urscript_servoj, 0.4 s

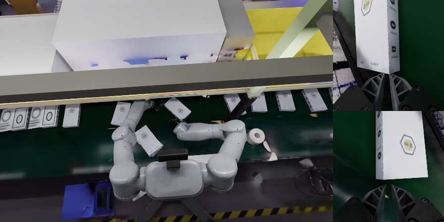R joints -31 -53 -18 -102 90 37 -66, 415 -130 22, 58 -18 -80, 52 -68 53, 8. L joints 37 -77 -25 -32 44 -39 -21, 577 14 25, 30 -63 -71, -44 57 -69, 7. Camera -49 25 1273, 41 -2 -91, -7 -100 -1
servoj([-0.5387, -0.9309, -0.3087, -1.7719, 1.5788, 0.6465, -1.1576]) # right
rq_move(232) # right
servoj([0.6532, -1.3492, -0.4347, -0.5654, 0.7644, -0.6887, -0.3694]) # left
rq_move(233) # left

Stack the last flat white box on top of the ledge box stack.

servoj([-0.4204, -0.8027, -0.4026, -1.8782, 1.3583, 0.6992, -0.9354]) # right
rq_move(233) # right
servoj([0.7357, -1.2229, -0.5097, -0.8341, 0.6453, -0.5255, -0.5206]) # left
rq_move(235) # left
